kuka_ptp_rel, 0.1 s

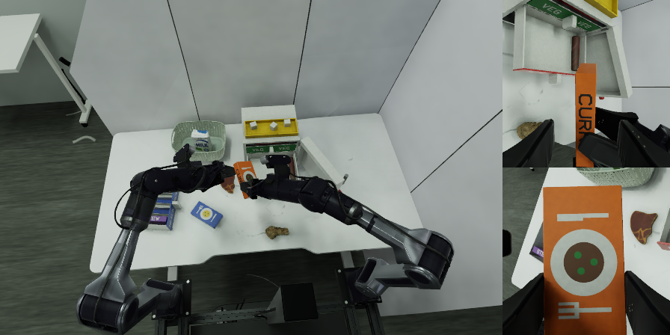R joints 50 80 -66 8 30 35, 256 23 287, 44 65 -61, 32 -75 -57, 56. L joints -17 72 -72 -43 62 -15, 268 94 337, 35 -71 -61, -1 -65 76, 48. Camera -99 32 1038, 48 -1 -88, -7 -100 -2

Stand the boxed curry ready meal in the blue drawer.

R: PTP_REL {A1 0.09, A2 0.15, A3 -0.18, A4 -0.51, A5 0.12, A6 0.55}
R: GRIP(14.7)
L: PTP_REL {A1 0.07, A2 0.04, A3 0.01, A4 -0.01, A5 0.01, A6 0.10}
L: GRIP(48.3)
